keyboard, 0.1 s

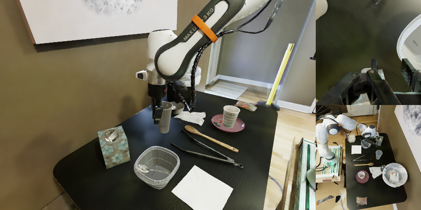R -21 363 553, -9 100 -1, 17 1 -99, 39. Camera 566, -1 47 88, 100 3 0

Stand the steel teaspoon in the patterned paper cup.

> a3 f1 s11 l1 x1
